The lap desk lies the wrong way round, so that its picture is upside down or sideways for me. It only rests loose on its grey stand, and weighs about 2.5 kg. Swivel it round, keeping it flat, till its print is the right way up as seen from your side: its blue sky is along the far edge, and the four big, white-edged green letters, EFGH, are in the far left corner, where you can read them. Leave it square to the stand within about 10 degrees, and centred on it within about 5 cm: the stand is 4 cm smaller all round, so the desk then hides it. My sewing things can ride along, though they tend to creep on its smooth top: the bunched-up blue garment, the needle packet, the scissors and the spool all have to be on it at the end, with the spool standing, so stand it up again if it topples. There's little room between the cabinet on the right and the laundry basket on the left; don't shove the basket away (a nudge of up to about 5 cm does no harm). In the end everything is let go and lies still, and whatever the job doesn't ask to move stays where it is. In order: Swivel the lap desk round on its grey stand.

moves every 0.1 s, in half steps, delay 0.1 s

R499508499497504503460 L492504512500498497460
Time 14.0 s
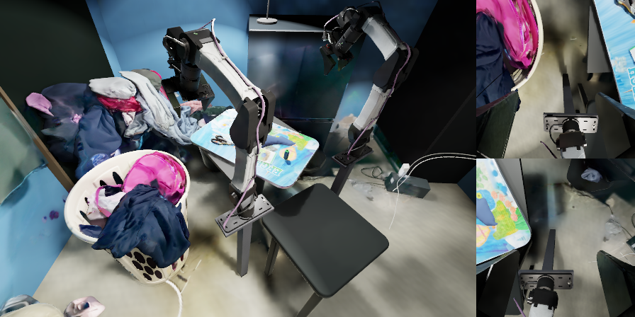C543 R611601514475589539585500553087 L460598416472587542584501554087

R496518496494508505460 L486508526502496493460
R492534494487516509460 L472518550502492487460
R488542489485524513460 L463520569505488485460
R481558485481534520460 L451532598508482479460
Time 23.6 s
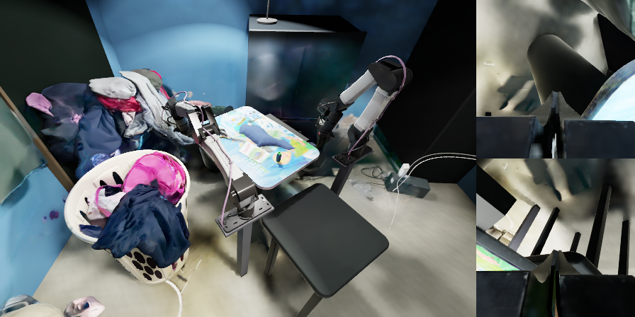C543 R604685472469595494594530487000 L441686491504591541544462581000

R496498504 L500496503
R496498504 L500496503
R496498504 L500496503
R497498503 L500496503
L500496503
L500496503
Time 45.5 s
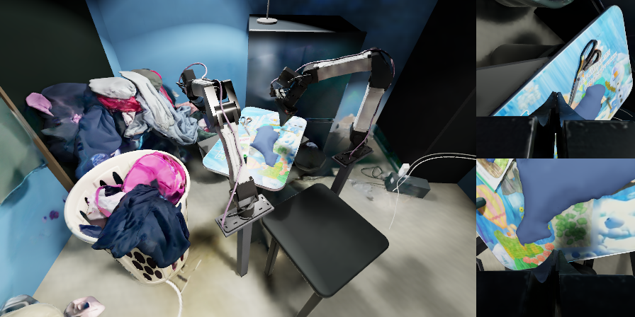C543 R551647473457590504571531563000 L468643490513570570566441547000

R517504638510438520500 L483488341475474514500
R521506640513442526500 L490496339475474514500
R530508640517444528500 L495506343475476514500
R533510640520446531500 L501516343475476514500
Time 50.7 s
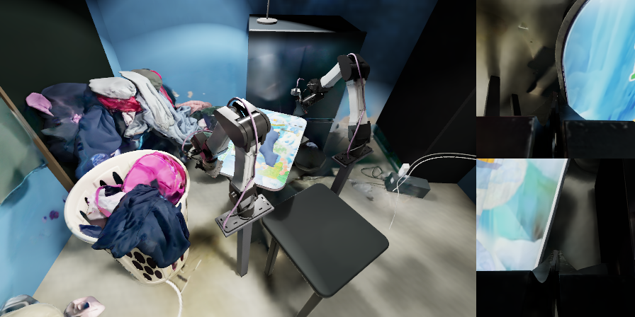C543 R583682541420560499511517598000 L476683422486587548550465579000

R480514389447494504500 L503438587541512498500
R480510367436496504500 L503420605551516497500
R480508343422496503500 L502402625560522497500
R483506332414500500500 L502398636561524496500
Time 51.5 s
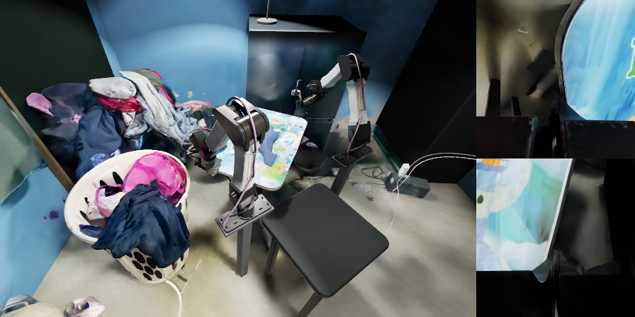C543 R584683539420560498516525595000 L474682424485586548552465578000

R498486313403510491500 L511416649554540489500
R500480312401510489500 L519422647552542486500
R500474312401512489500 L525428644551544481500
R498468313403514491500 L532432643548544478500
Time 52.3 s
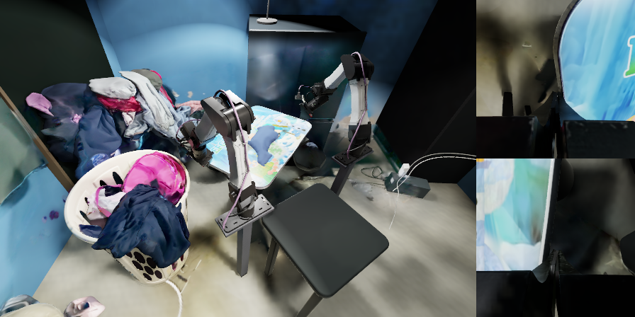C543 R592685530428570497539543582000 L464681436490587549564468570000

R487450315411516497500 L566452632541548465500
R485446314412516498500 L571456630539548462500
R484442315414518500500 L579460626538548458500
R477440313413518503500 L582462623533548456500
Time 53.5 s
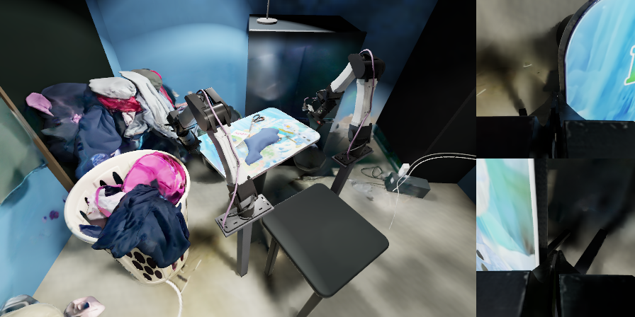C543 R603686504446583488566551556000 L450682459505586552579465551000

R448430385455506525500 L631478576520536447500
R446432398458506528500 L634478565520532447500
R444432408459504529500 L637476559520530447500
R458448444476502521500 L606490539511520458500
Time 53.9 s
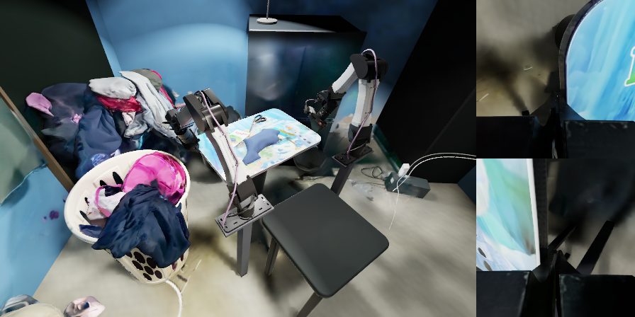C543 R604686500448584487569550552000 L449682462508585552581464547000

R473460476494502514500 L575506521503514468500
R488468505505502506500 L548514505497508476500
R503476533520504498500 L520522490494502484500
R516484545526504490500 L505522479488500492500
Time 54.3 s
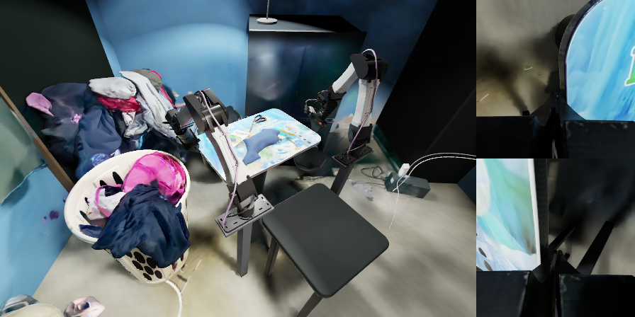C543 R604685500448584488569550553000 L449682462508585552581464547000

R530494551531502483500 L490522468482500500500
R529498541525502483500 L494522473482500500500
R523494531520502487500 L494520478486500499500
R514490522516502491500 L496516487490500498500
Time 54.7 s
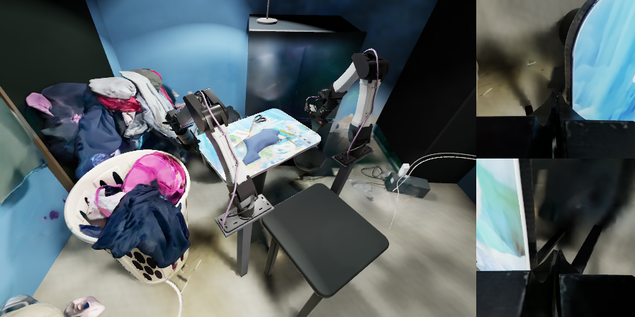C543 R606686504450587494571544555000 L449683460508587548581466548000

R510488518513500494500 L499514490492500497500
R509488513512500492500 L500514492493500495500
R509488513510500493500 L500514492492500494500
R507488510509500495500 L502514493495500494500
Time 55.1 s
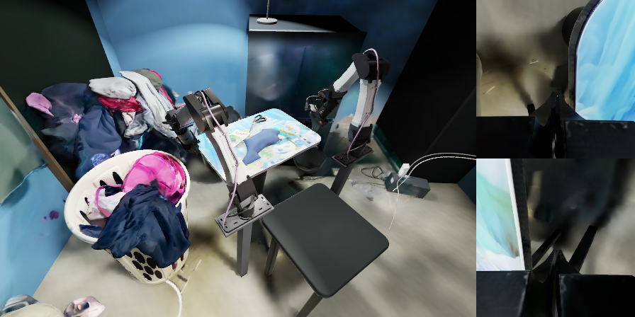C543 R607686506453588497572540557000 L449683459507588547582468548000

R504494504506500497500 L503516492495500494500
L506514492496500496500
L504510496
R500504494 L503504500
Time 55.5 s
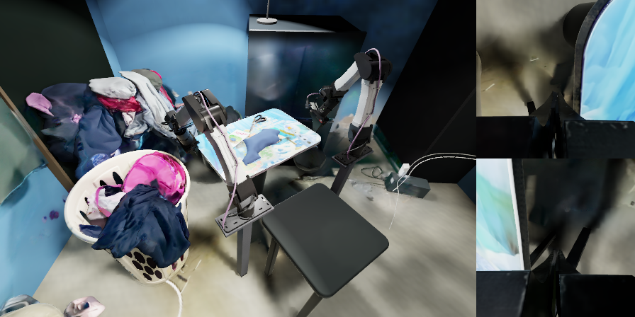C543 R608684508454589501573537558000 L448685459508589545581468549000

R500502494
R499502493
R499502493
R500502494
hold
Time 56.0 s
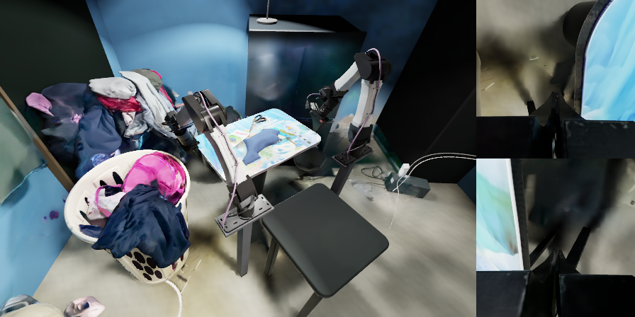C543 R608684507454589501573537558000 L448685458508589544581468549000

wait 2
R496486501500498500500 L499484501
R494470503500496497500 L493468501499500501500
R497440511502496496500 L484438503497500506500
R499414520502496493500 L477412505497500508500
R503374521502498490540 L476370503495498510540
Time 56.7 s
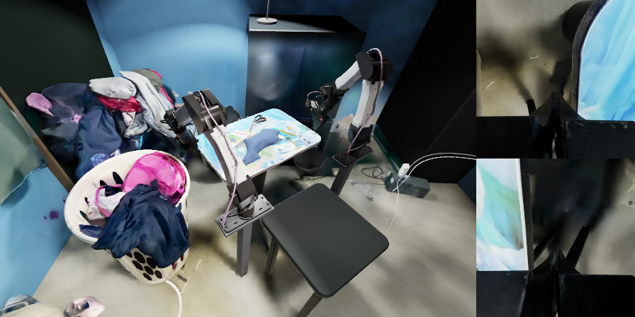C543 R608680509454589502572535559000 L447682459508590544581468549000

R507348510499498490540 L478336496495498510540
R512344486493498490540 L488318487497498508540
R513354467488498489540 L498314477498498510540
R517384450482498489540 L510336467497498506540
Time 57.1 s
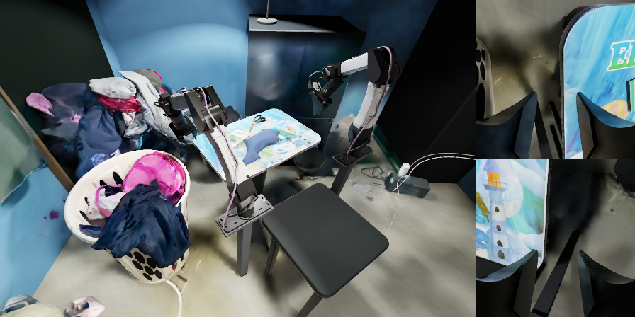C543 R607656516456589510573529562053 L443663462506590543582471550053

R516406443479498492525 L517362463496498504526
R514430447482500492507 L519396461494498503507
R511442455485500495500 L519416464
R507462466488500495500 L513436469
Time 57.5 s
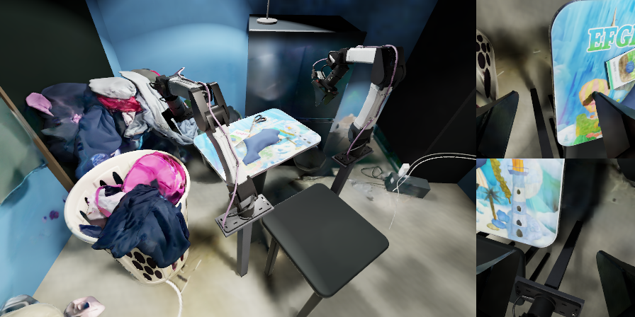C543 R608642512458590507573530561086 L444647460505591542582472550086

R505476476490500495500 L507444478501500507500
R504486483493500495500 L502450485504500507500
R503488489 L499452490505500509500
R500488492 L496450493507498510500
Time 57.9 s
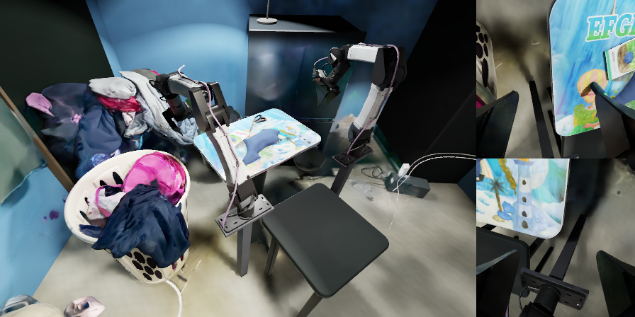C543 R609640509458591504573531560086 L446645458507592539581472551086

R502488493 L495452494507498510500
R500490494 L496456496507498510500
R500492497 L496468498505498506500
R500496497 L499486499
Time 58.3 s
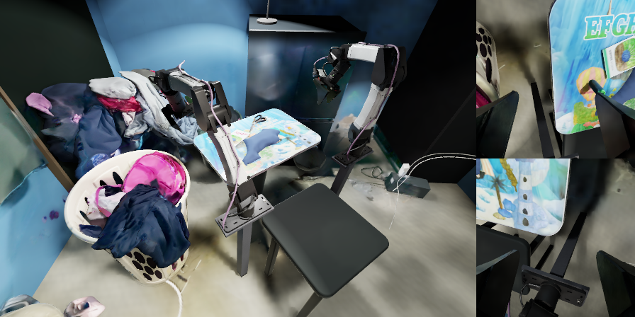C543 R609639509459591503573531561086 L446640457504591541582474550086

L499504499
L500512497
L500512500
L500510500
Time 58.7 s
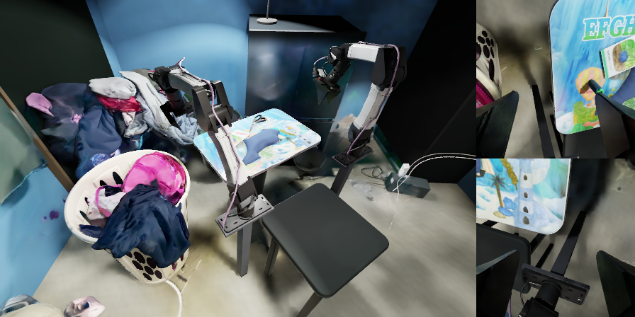C543 R609638508460592503574530560086 L445638457503591542582474550086

L503512500
L501510501
L501510501
L503510500
L501510501
L501510501
L503510500
L501510499
L501510499
L501510499
L501510499
L501508499
L501508499
L501504499
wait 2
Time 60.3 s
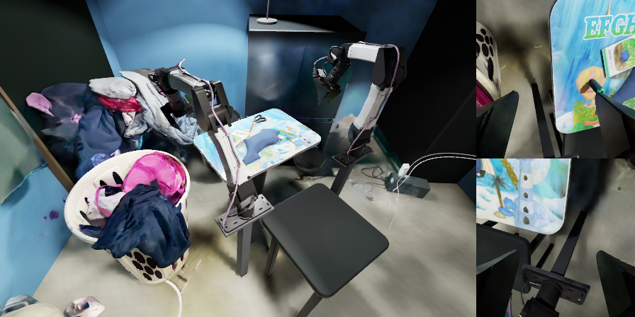C543 R609638508460592503574531560086 L445639457503591541582474551086

hold
hold
hold
hold
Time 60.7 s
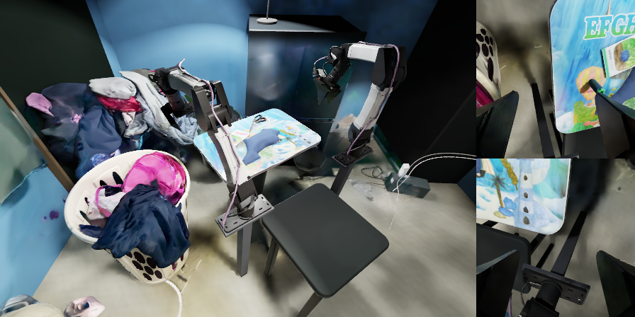C543 R609638508460592503574531560086 L445639457504591541582474551086

hold
hold
hold
hold
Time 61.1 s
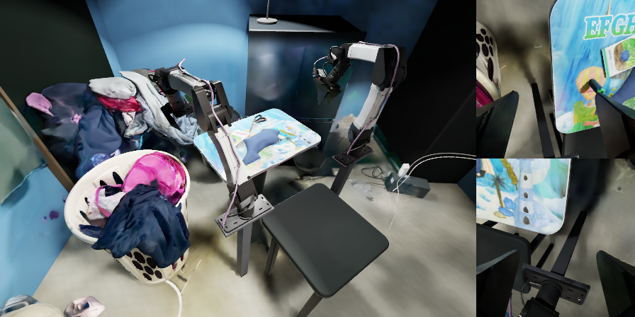C543 R609638508460592503574531560086 L445639457504591541582474551086

hold
hold
hold
hold
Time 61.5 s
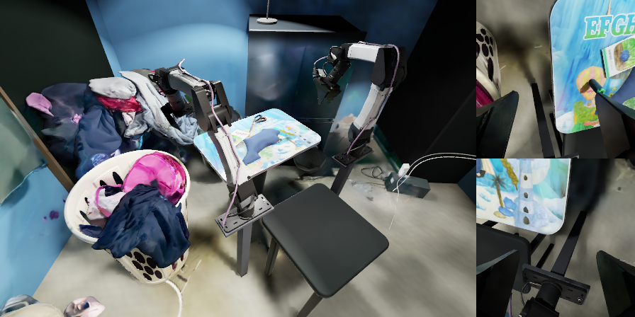C543 R609638508460592503574531560086 L445639457504591541582474551086

done
